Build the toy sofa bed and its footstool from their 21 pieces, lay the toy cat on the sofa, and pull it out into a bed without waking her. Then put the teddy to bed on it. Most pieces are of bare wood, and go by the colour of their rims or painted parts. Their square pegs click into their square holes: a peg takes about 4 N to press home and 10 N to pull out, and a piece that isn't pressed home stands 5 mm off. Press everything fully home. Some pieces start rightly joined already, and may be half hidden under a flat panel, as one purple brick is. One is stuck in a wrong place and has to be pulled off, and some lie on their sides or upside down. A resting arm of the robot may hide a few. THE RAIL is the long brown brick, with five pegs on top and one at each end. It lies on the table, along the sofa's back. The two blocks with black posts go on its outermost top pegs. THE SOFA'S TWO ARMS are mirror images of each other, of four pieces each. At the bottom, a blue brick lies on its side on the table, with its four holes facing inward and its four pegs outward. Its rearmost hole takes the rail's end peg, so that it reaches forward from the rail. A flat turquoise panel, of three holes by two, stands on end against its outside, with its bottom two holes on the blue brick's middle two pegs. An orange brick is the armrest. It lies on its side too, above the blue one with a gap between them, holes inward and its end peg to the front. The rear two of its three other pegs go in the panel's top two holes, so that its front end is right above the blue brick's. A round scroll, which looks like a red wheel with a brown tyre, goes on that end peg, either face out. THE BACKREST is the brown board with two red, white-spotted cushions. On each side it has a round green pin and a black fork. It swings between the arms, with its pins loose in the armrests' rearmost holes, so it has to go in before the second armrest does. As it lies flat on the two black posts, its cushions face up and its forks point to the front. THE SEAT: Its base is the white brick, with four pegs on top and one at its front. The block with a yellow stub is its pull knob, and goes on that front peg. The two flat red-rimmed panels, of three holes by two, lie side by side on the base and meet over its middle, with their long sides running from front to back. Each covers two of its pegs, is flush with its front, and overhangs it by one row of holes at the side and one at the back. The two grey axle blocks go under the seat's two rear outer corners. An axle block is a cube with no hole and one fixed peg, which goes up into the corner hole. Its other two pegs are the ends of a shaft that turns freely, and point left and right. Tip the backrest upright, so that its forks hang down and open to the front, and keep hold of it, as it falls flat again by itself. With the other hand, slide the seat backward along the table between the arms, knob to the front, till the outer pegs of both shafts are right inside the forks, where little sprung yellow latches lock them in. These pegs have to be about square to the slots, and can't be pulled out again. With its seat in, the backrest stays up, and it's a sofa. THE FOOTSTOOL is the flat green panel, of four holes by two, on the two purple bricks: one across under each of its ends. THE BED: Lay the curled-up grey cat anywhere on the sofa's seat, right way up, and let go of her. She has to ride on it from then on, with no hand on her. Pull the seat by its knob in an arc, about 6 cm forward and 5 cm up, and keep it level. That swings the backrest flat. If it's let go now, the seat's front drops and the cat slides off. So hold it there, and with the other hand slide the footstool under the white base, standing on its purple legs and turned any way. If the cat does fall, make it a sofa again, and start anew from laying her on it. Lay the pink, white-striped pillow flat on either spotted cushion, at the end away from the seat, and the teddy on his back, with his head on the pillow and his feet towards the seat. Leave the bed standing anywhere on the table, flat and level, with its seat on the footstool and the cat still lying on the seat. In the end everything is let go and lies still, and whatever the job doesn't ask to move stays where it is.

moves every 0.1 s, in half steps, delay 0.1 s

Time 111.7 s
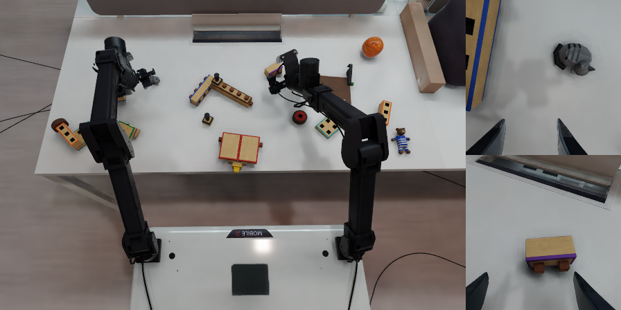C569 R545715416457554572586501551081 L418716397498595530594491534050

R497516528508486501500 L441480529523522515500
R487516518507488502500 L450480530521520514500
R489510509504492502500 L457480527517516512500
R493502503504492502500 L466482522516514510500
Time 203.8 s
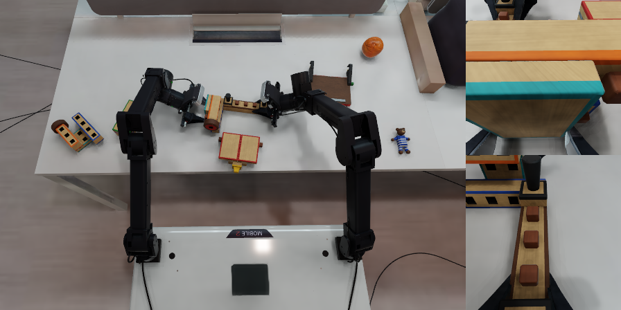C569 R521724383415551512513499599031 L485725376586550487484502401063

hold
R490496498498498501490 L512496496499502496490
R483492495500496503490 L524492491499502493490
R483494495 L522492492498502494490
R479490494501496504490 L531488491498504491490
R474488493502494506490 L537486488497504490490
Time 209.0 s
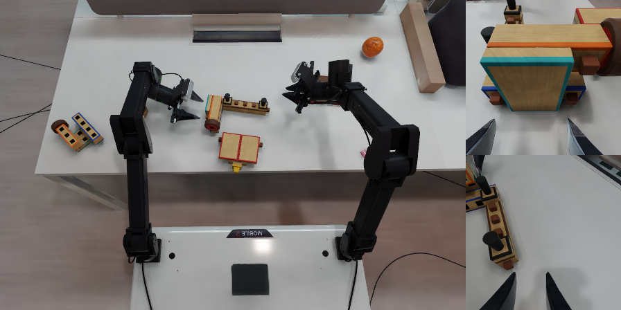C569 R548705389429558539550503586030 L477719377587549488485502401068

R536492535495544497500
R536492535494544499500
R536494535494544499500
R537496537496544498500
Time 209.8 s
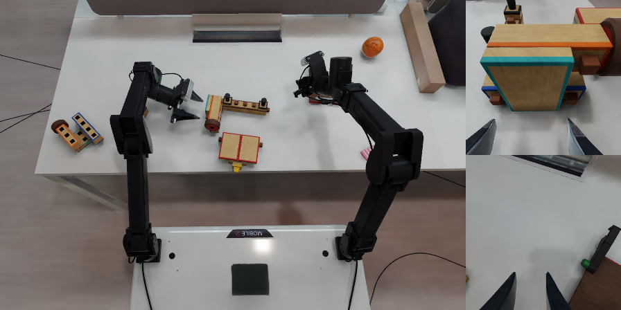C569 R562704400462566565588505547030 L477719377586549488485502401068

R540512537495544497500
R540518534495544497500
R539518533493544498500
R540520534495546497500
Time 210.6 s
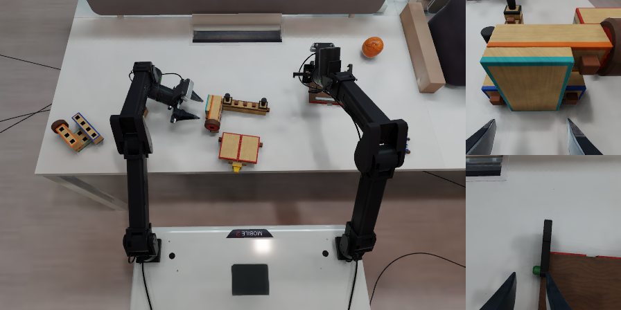C569 R575709412500571570600500499030 L477719377586549488485502401068

R517516527499514498500
R512516521502508499500
R509516518
R507516518
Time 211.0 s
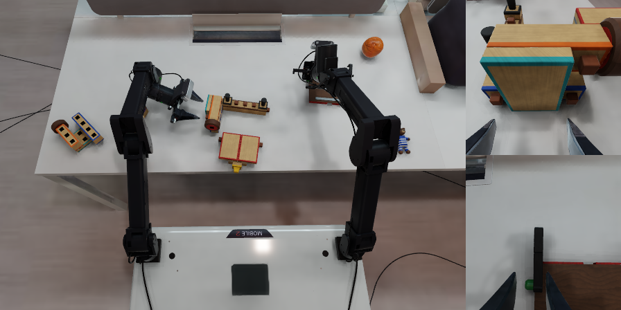C569 R577712416505572569600499493030 L477719377586549488485502401068

R507512518
R507510518
R507510518
R505508516
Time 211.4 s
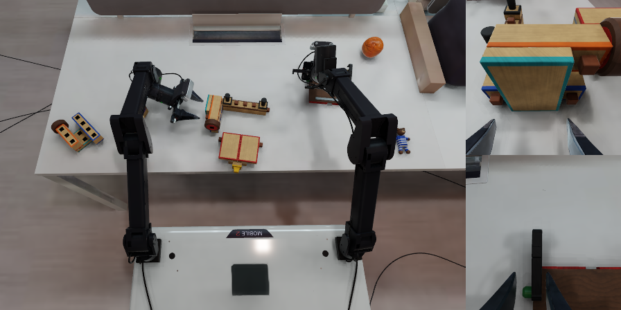C569 R578715418505572569600499493030 L477719377586549488485502401068

R504506512
R503502507
R503500507
R503502507
R503502507
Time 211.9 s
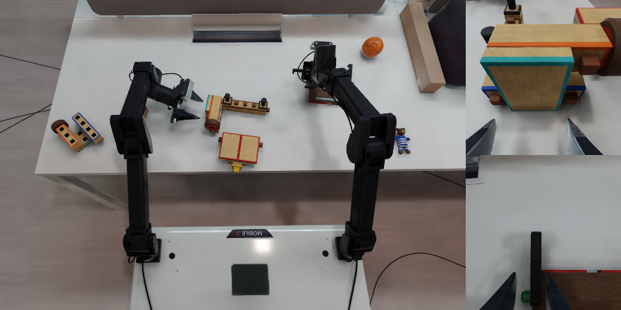C569 R578715419506572569600499493030 L477719377586549488485502401068

R504502505
R503500503
hold
hold
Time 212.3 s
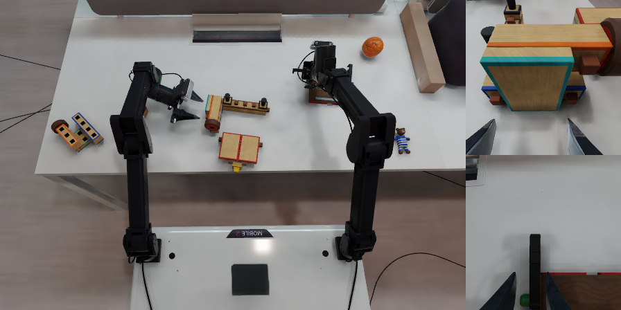C569 R578716419506571570600499492030 L477719377586549488485502401068

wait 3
R502512512
R502524519
R503524513
R500520510
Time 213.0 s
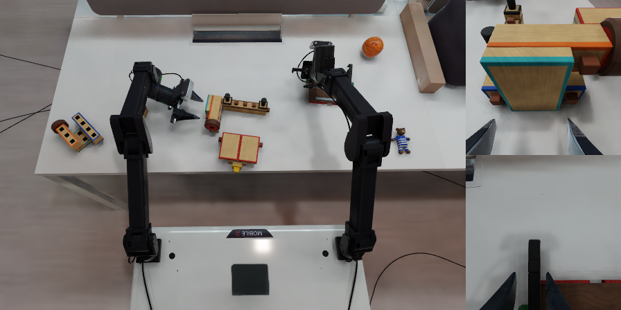C569 R579719422507571570600499492030 L477719377586549488485502401068

R500514513
R500516513
R502516509
R499512508
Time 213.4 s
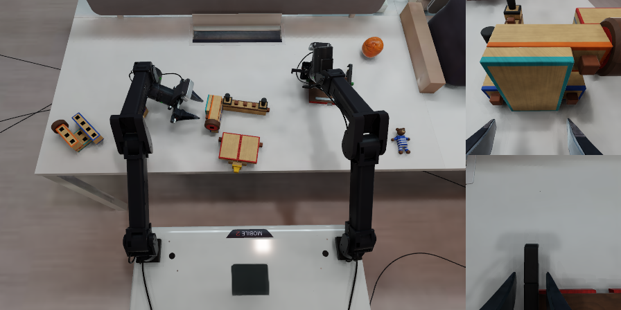C569 R579722424507571570600499491030 L477719377586549488485502401068

R498506507
R498508507
R498512507
R499510506
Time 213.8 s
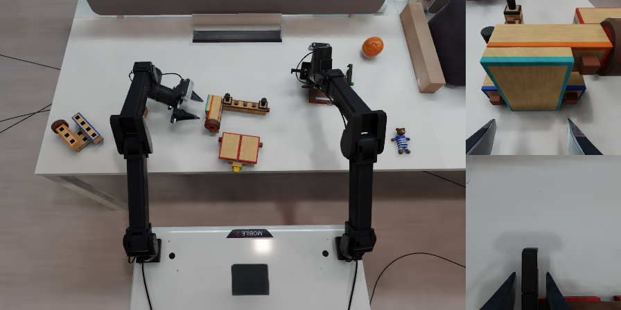C569 R579724425507571570600499491030 L477719377586549488485502401068

R498504501
R498500501
hold
hold
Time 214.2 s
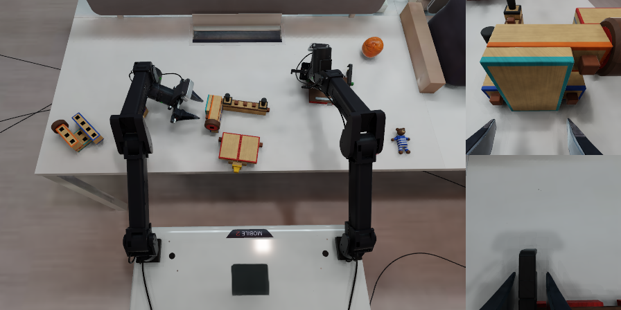C569 R580725426507571570600499491030 L477719377586549488485502401068

hold
hold
R497500500500500500471
R499500498500500500471
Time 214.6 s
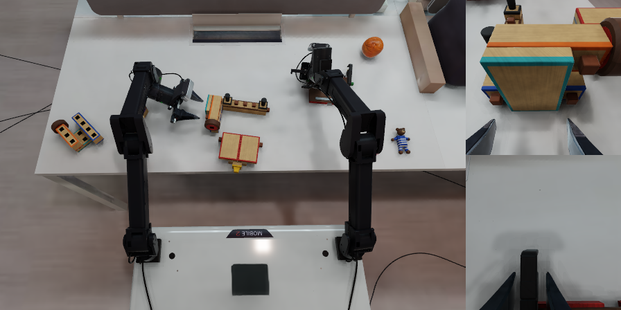C569 R579725426506571570600499491022 L477719377586549488485502401068

R500500500500500500485
R499500498500500500490
R499500498500500500490
R499500498500500500490
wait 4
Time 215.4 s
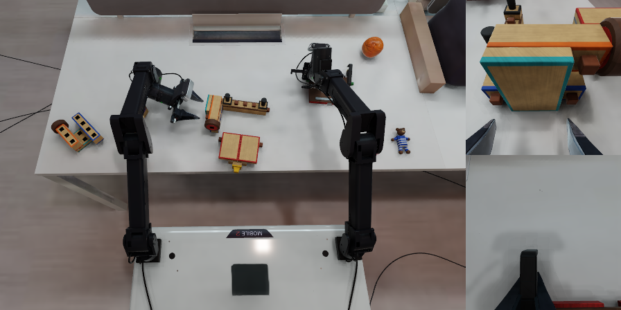C569 R579725426507571570600499491012 L477719377586549488485502401068

R497480500 L485488504504496502508
R496460498500498503490 L471474508505492503508
R474438487494494512490 L460448511516488500505
R458416483496490521490 L459430510523486500500
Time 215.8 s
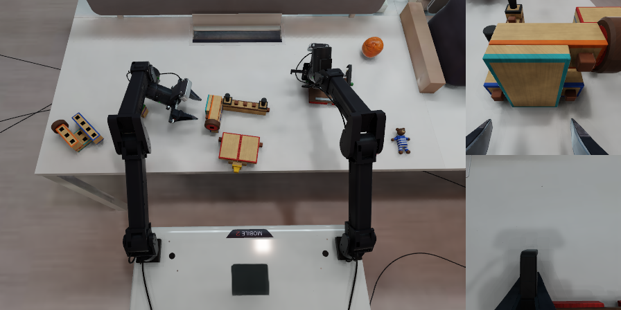C569 R578724425504574568600501493012 L474717377586550490487503401075

R442402472495488529490 L487424500535492495500
R434402466495486535490 L514426492539500491500
R433414459490484536490 L530430486542504489500
R433418459490484536490 L532432485544504488500
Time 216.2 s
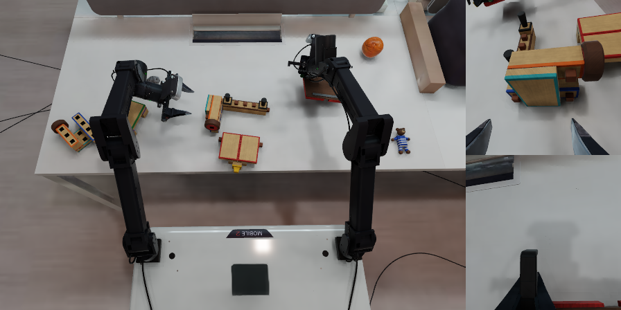C569 R567710419484576563598520500012 L472705376587549503491522403075

R433418459490484536490 L529432485547504488500
R432416457490484536490 L530432486547504488500
R431418456490484536490 L529434485545504489500
R430420454490484536490 L530436483544504488500
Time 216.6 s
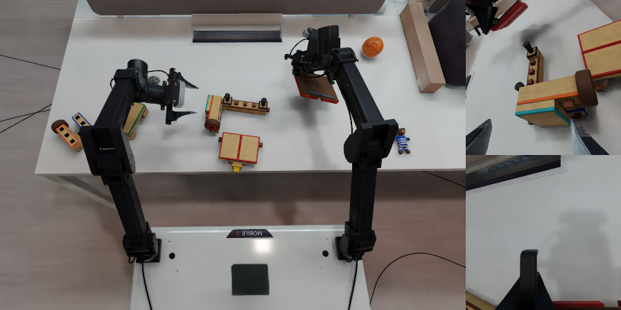C569 R554698412462575554591541507012 L477694371590543513490547413075

R435426457490486536490 L529440485541504487500
R439430459492486535490 L527446486538506490500
R455442470494490528490 L518456491529504492500
R453440471496488527490 L518458488529504492500
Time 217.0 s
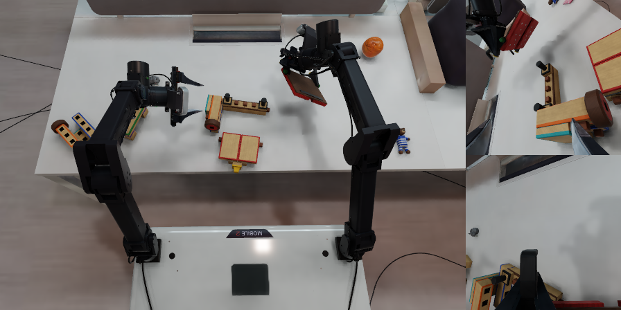C569 R542689404443569545580560510012 L482685368592535519490567426075

R447436466494488531490 L522456485534504491500
R452442469496488527490 L518460488529504492500
R450442466494488528490 L521458488531504491500
R448440465494486531490 L523460484534506491500
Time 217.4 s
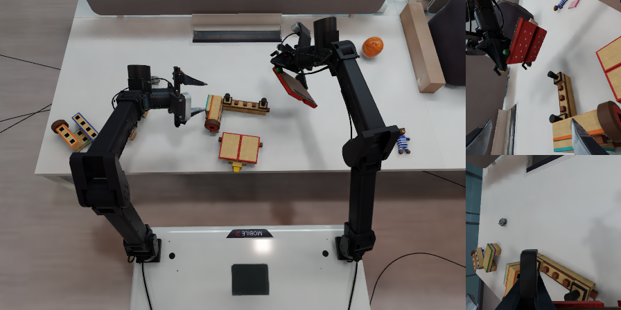C569 R534682399431561538569571511012 L485680365593528523492579439075

R456444471496488527490 L518462488529504492500
R449444469495486529490 L519460485529504492500
R446442464494486533490 L522462482534506491500
R455446470495488529490 L517466486529504492500
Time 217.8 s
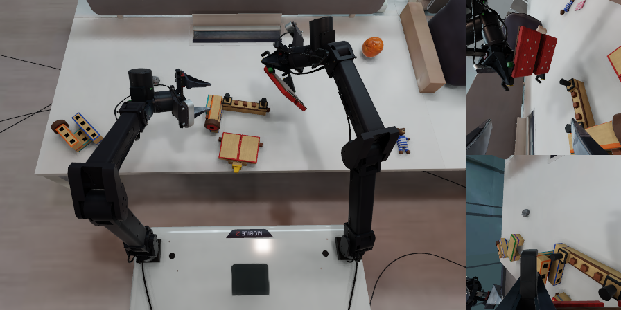C569 R525677395420552530557582511012 L489675362595520525494588453075

R451442468495486529490 L519464485531504493500
R447440466494486533490 L522462482535504492500
R456450468494488528490 L517468486529504495500
R452446466495486529490 L517468486531502493500
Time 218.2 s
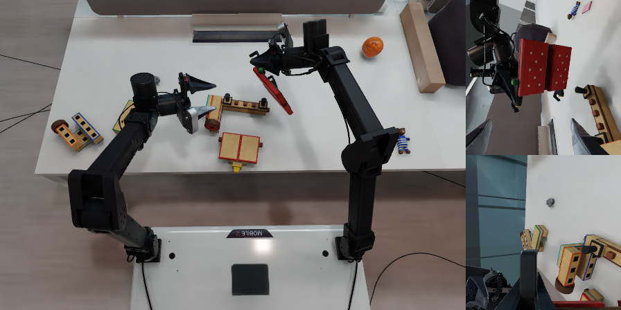C569 R515671389411539522542590509012 L493670359596512525496595470075

R447442463494484533490 L521466481535502492500
R458448470497486528490 L516470487531502493500
R456446468497486528490 L515470490528500493500
R459446469495486529490 L517474489526500494500
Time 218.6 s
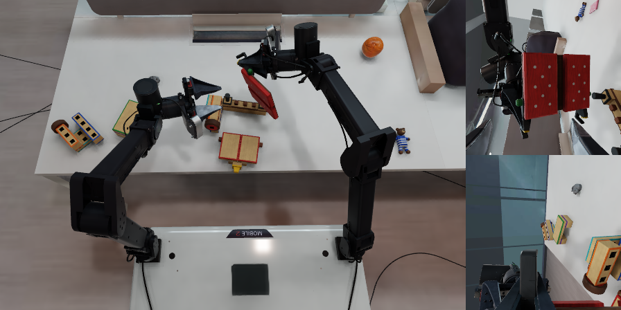C569 R506666385404526515527596507012 L497666355597504524499599487075

R462448472496488527490 L517474489523500494500
R466452468496488524490 L519478498517498496500
R476456470498488520490 L521482504510498497500
R483458475501490517490 L519486505507498497500
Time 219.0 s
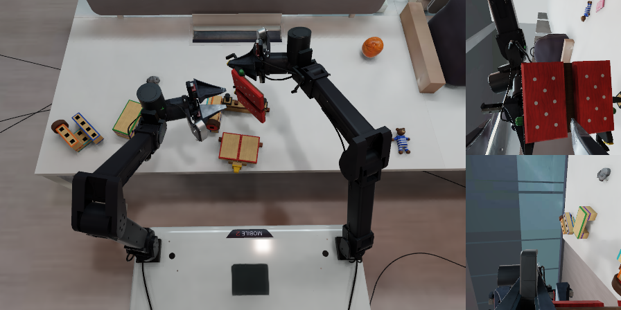C569 R499662380401513509513599503012 L500664353598500522501600497075

R485464478500492513490 L516488507507496497500
R489468483500494510490 L511488507506496498500
R492470483500494510490 L505490506506496498500
R495470484502494509490 L501490507504496499500
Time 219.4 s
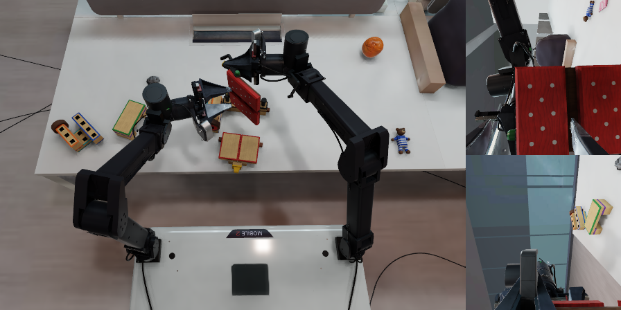C569 R496660378400506506506600501012 L503663353598499522501600499075

R493470482502492509490 L499492506
R492470481502492509490 L499492506
R495474481501494507490 L498492504
R497478487502496506490 L500492503
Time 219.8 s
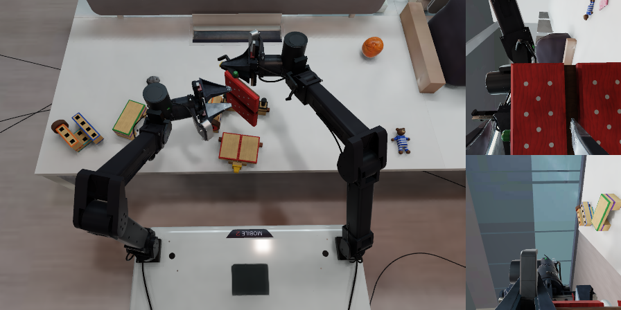C569 R494659376400503502503600500012 L503663354597499523501600499075

R501476492 L500494503
R503476495 L500494500
R503480495
R503480495
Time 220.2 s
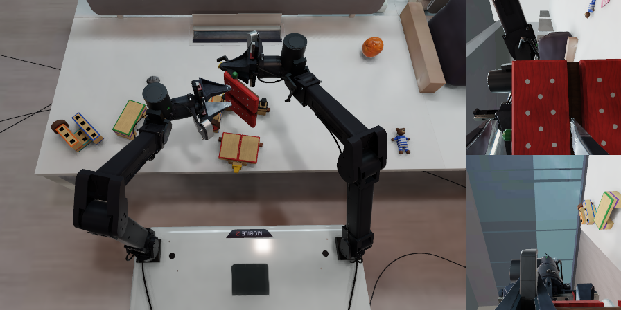C569 R494658375400501502501600500012 L503662354597498524502600500075

R503480495
R502482496
R502488499
R501492502
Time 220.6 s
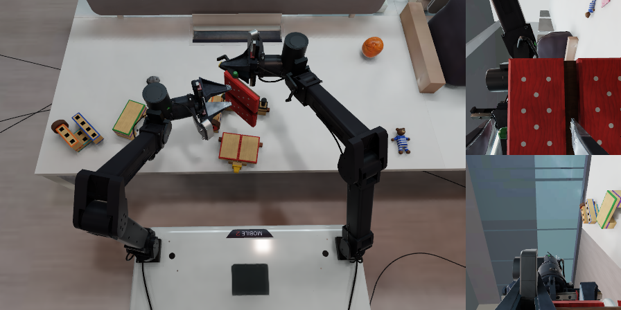C569 R494656374400501501501600501012 L503662354597498524502600500075

R501496502
hold
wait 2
L512502508
L523502515503500500500
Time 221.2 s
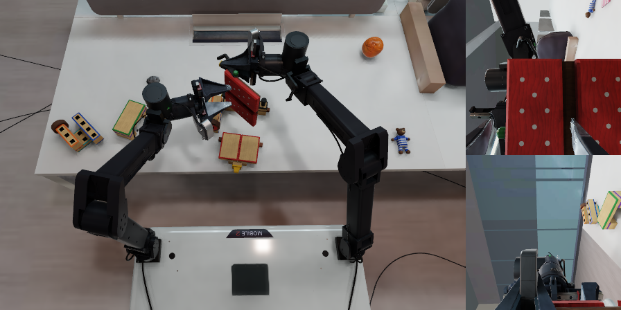C569 R494656375400500501500600501012 L504662354597498524502600501075

L521504514
L519506511
L518502509
L516504507
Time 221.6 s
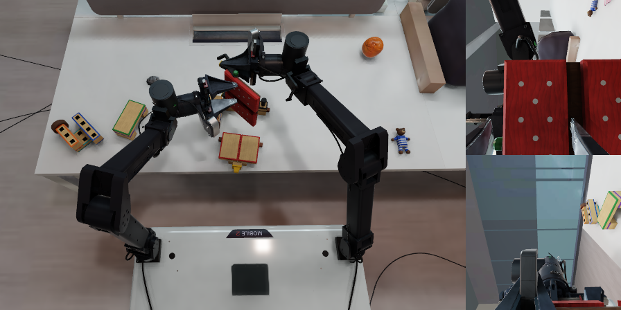C569 R494656375400500501500600501012 L508661356597498523502600502075

L515506506
L515508506
L515506509
L513506507
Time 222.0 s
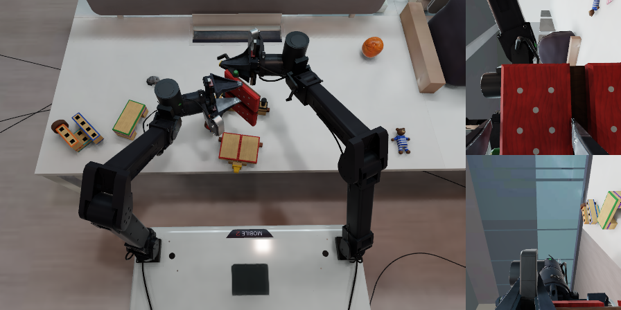C569 R494656375400500501500600501012 L511661357597497523502600502075

L509508505
L503508503
L501508504
L501508504
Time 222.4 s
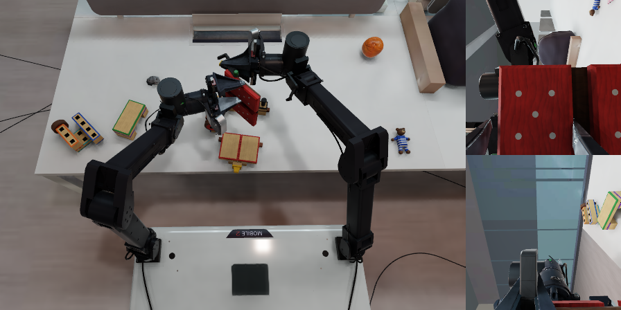C569 R494656375400500501500600501012 L512661357597497523502600502075

L500508503498500501460
L500508503498500501460
L501502502500500500460
L501502502500500500460
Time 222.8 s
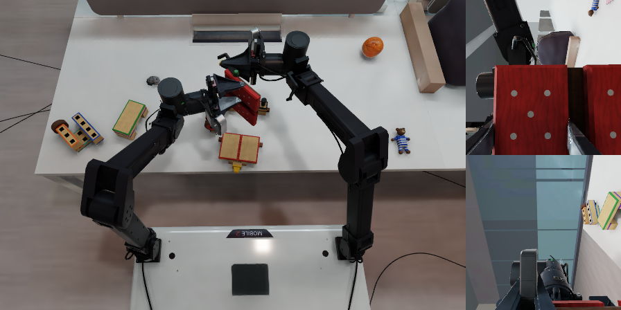C569 R494655375400500501500600502012 L512662357597498523502600501067

L501500502500500500460
L500500500
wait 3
R499500498499500498518
R497500497499500498518
R499500498500500500514
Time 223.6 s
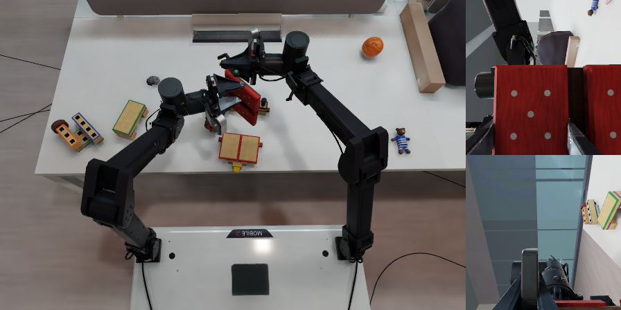C569 R494655374400500501500600501021 L512663358597499524501600500067

R505500503 L500492497
R525502503 L500492497
R545504502 L500492497
R555502502 L499494498
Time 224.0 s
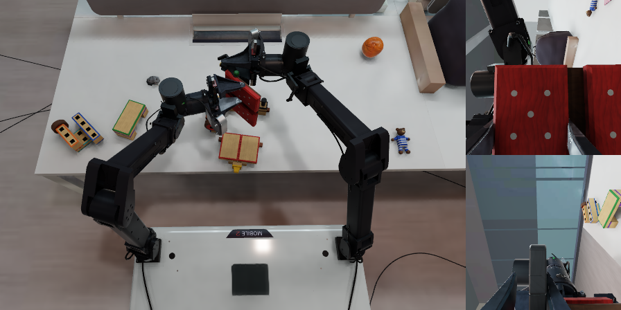C569 R496655374400500500500600501029 L512663358597499524501600500067

R555500505 L499494498
R554504503
R554506503
R557514500511502494500
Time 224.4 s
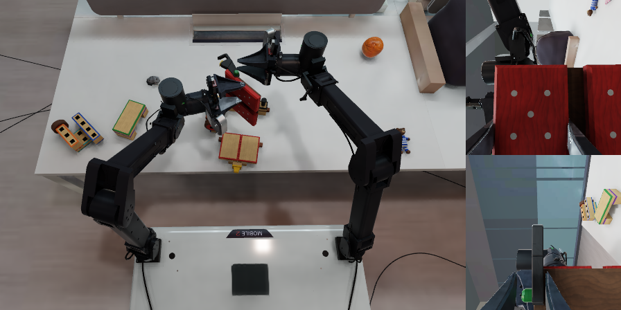C569 R506655374400500501500600501029 L512663358597498524501600501067

R560520498520502489500
R553528493527500486500 L503498507494498499490
R548536492530500486500 L507498515486496498490
R544538490533498486500 L510498528476492499490
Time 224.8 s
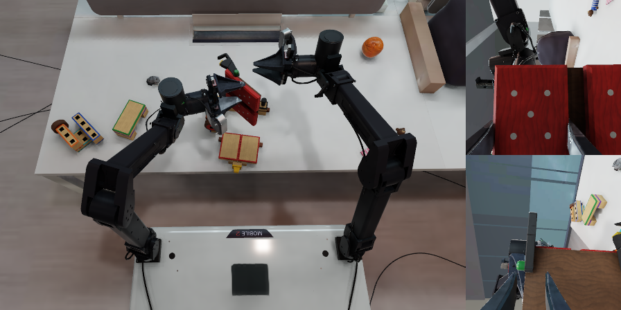C569 R517657373400506501506599514029 L512662358597498524502600499067

R545534489534498485500 L513506538469488499490
R545534489534498485500 L514510546460486499490
R546532486537498486500 L515512547456484500490
R547534485537498486500 L514512546455484498490
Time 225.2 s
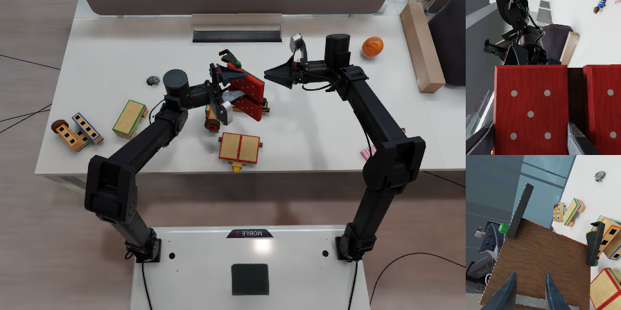C569 R525663371401514502514593534029 L515661365595502530504598482067

R550534485539498484500 L514512543455484498490
R551536487539498481500 L513514541455484498490
R552536489539498481500 L513514541455482498490
R553538486539498481500 L513516538456482497490
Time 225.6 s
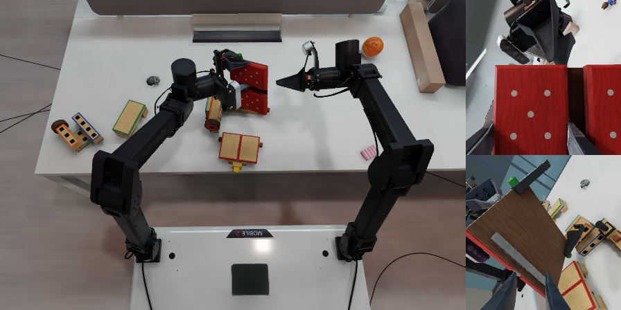C569 R534668369403523505521580556029 L517661373591509539509590457067

R553536486540498483500 L513518536458482498490
R553538486539498481500 L511518532458482498490
R553540486539498481500 L509518531458482498490
R553540486536498481500 L508518529456480497490
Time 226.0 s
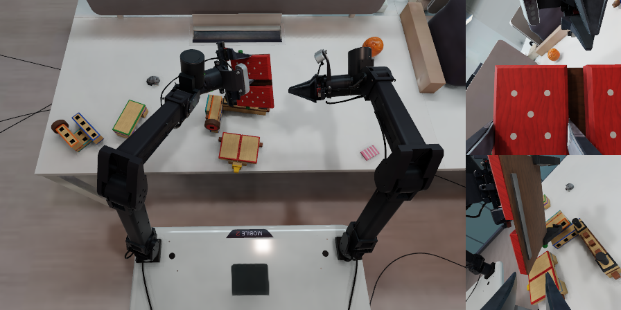C569 R544673366406531511528560575029 L519663380587519546517577438067

R553538486537496483500 L509520527456480497490
R553538486537496483500 L508522522458478498490
R551540484537498483500 L506524521459478497490
R553538486536498481500 L505524519460476499490
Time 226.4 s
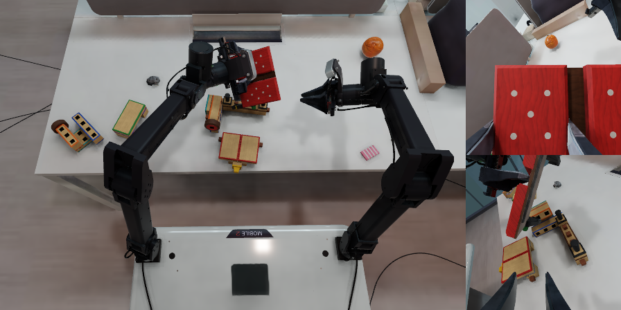C569 R554679363409537518532537587029 L520666385580530552527559424067

R552536489537498483500 L503526520460476499490
R547534488535496482500 L503526516460476499490
R544534488532496485500 L501528514462476497490
R535528490524498488500 L500528510462474497490
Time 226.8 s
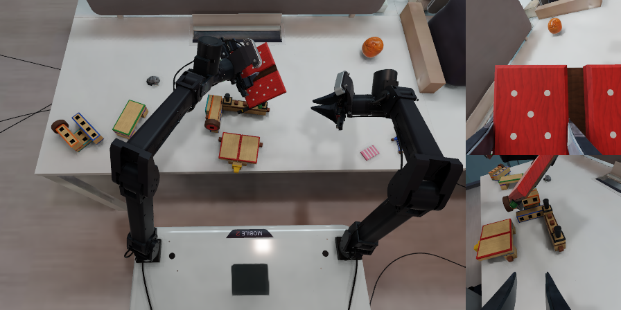C569 R563684361413542526533511594029 L521670389572541556541541418067

R528524490518498491500 L499528508463472499490
R516516495511500494500 L499530506463472499490
R507512497 L497530505466470499490
R503508497 L494532502466470499490
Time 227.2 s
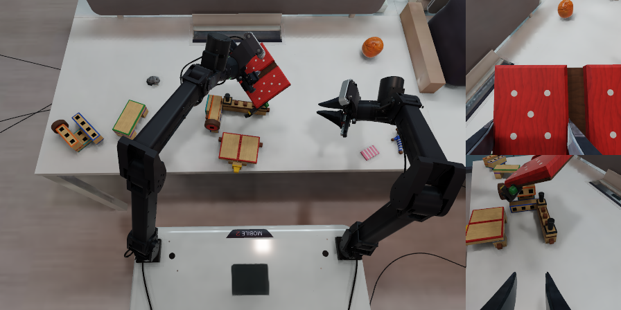C569 R567686360415542530532498595029 L520674392562553558556523420067

R503508497 L493532501467468501490
R503510497 L490532498467468501490
R502508496 L489534496468466502490
R500506497 L487534493470464501490
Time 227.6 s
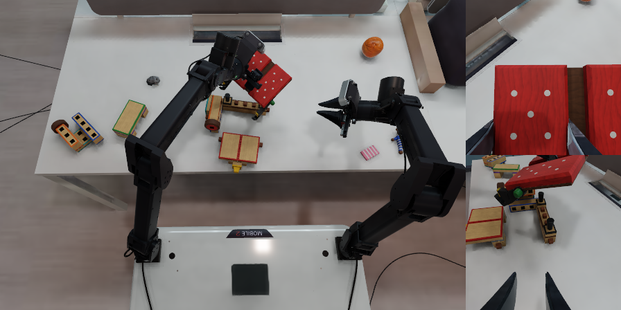C569 R567686360415543530532497595029 L518679392549564559571509430067

R502504499 L485534491471464503490
L484532490474464503490
L483532488475462504490
L480530485477462506490
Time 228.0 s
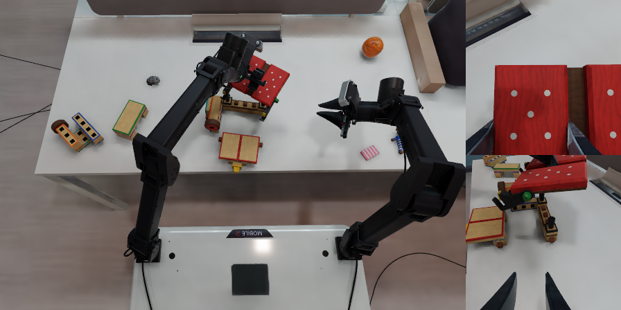C569 R567687360415543530532499595029 L516684392535574557585501447067

L479530484477460506490
L473532483479458509490
L471536480482458509490
L476546483486470508490
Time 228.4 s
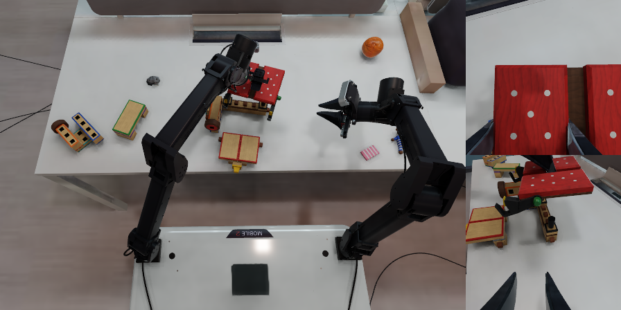C569 R567687360415543530532499595029 L512689389518582555595499470067

L484548490492480506490
L488546494494486505490
L493526498498490504490
L496516501501494502490
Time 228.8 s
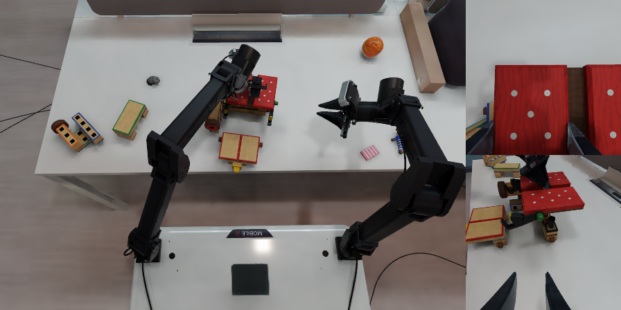C569 R567687360415543530532499595029 L509698387509586551598501482067

L494518499
L493516498
L494508499
L494506502
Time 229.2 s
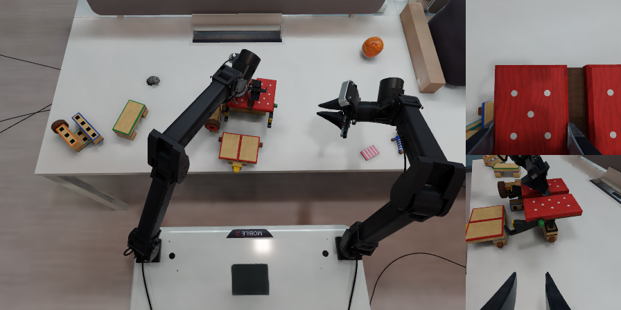C569 R567687360415543530532499595029 L509702387508586551599501483067

L494508502
L493506501
L494500499
L494496499
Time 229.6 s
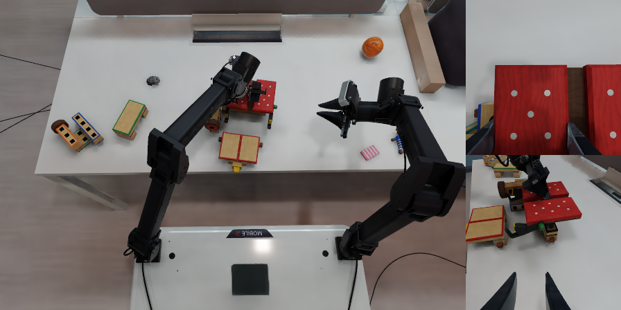C569 R567687360415543530532499595029 L509704387508586551599501483067

L494494499
L493494498
L493494498
L494496499
